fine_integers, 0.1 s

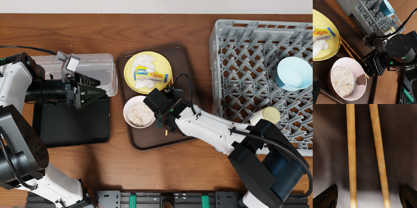R 284 -17 20, 30 -4 -95, -8 -100 1, 63. L 321 208 201, 20 -92 -32, -63 -38 68, 92. Camera 62 37 789, 34 0 -94, 1 -100 0
28388,-1728,1957,30791,-1132,4686,6305,32131,20751,20135,18817,-5334,6617,9244

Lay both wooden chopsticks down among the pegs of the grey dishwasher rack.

28126,-2043,1647,30751,-1140,4614,6346,32123,20753,20121,18812,-5338,6627,9320
